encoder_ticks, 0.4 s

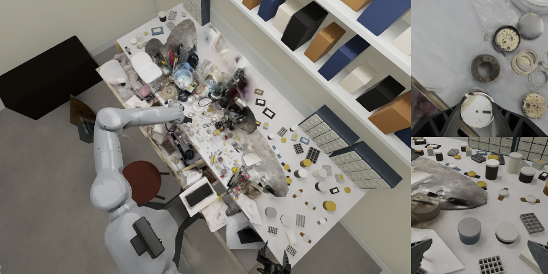R joints -13 21 -19 -112 69 -1 17, 371 -393 204, 78 32 -54, 40 -92 4, 82. L joints 12 -22 21 -82 -151 20 48, 416 431 41, 16 14 -98, 67 -74 1, 27. Camera 262 -3 1187, 17 22 -96, 79 -61 0
1901,2290,1827,775,2836,2042,2246,82,2184,1795,2288,1115,330,2274,2599,27

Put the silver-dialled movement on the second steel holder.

1901,2290,1827,775,2836,2042,2246,82,2187,1793,2290,1116,338,2273,2595,42
